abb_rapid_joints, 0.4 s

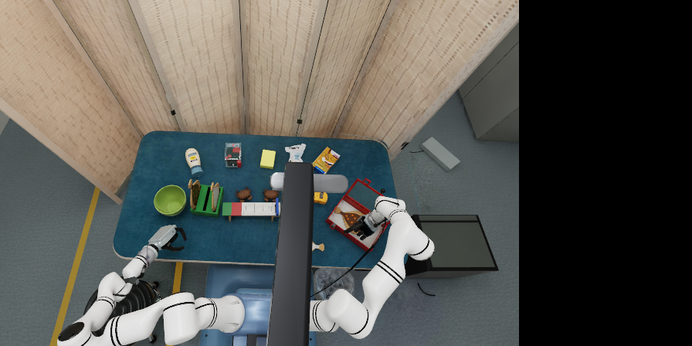R joints 60 -53 -3 -66 -33 -46 51, 322 -356 127, -4 90 -44, 23 -42 -88, 26, tips -30 81 134, -35 121 133, -30 80 72, -46 84 67, -64 89 60. L joints 18 -62 -50 -99 157 24 -75, 256 331 137, -14 -85 -50, 98 -6 -16, 24, tips 34 81 133, 39 121 132, 32 81 71, 49 85 65, 66 90 57. Camera 4 31 1297, 45 -1 -89, 2 -100 2
T_ROB_R: MoveAbsJ [60.3,-52.9,-2.9,-66.5,-32.8,-46.4,50.6], vmax, fine, tool0;
T_ROB_R: g_MoveTo 25.6;
T_ROB_R: Set_thumb [-30.4,80.7,134.5];
T_ROB_R: Set_index [-34.9,120.9,133.5];
T_ROB_R: Set_middle [-29.5,79.8,72.3];
T_ROB_R: Set_ring [-46.4,83.5,66.6];
T_ROB_R: Set_little [-63.7,88.8,60.0];
T_ROB_L: MoveAbsJ [17.7,-62.4,-49.7,-99.0,157.0,24.4,-74.7], vmax, fine, tool0;
T_ROB_L: g_MoveTo 23.9;
T_ROB_L: Set_thumb [33.8,80.8,133.1];
T_ROB_L: Set_index [38.9,120.5,131.6];
T_ROB_L: Set_middle [32.1,80.6,71.5];
T_ROB_L: Set_ring [49.1,85.2,65.1];
T_ROB_L: Set_little [65.5,90.2,57.4];

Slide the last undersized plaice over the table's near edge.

T_ROB_R: MoveAbsJ [52.8,-51.4,10.4,-76.4,-35.1,-35.4,22.0], vmax, fine, tool0;
T_ROB_R: g_MoveTo 41.9;
T_ROB_R: Set_thumb [-30.8,77.4,135.7];
T_ROB_R: Set_index [-35.3,124.5,134.6];
T_ROB_R: Set_middle [-29.5,79.8,72.2];
T_ROB_L: g_MoveTo 29.7;
T_ROB_L: Set_thumb [33.7,81.3,132.9];
T_ROB_L: Set_index [38.8,120.0,131.5];
T_ROB_L: Set_middle [32.0,80.6,71.4];
